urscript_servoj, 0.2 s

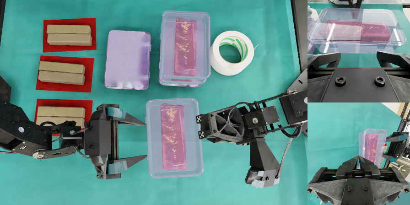R joints 12 -10 47 -1 20 -80, -83 -116 108, -13 54 -83, -4 84 55, 0. L joints -24 8 45 -45 -33 27, -97 21 105, 5 -89 -44, -100 -5 0, 65. Camera -134 10 680, 21 -3 -98, 0 -100 3
servoj([0.2164, -0.1812, 0.8158, -0.0260, 0.3489, -1.3962]) # right
rq_move(255) # right
servoj([-0.4123, 0.1446, 0.7908, -0.7813, -0.5731, 0.4770]) # left
rq_move(2) # left

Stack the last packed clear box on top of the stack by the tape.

servoj([0.1970, -0.2871, 0.7254, -0.0490, 0.5245, -1.3926]) # right
servoj([-0.3730, -0.0002, 0.7670, -0.8614, -0.5000, 0.6112]) # left
